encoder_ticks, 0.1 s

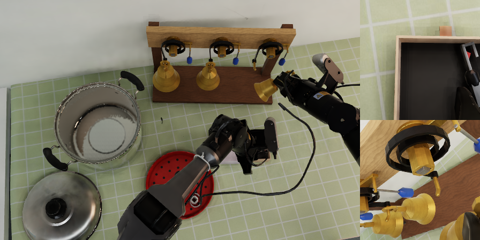R joints 3 87 -60 40 21 12, 429 -229 211, 72 26 -64, -35 -65 -67, 11. L joints -51 138 -119 -17 59 56, 307 -162 35, -6 -41 -91, -99 12 1, 20. Camera 95 74 987, 33 -5 -94, -15 -99 0
2083,3037,1366,2501,2289,2185,11,1466,3622,693,1855,2719,2680,20

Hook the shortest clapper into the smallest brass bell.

2083,3037,1366,2501,2289,2185,0,1466,3630,683,1858,2718,2672,0
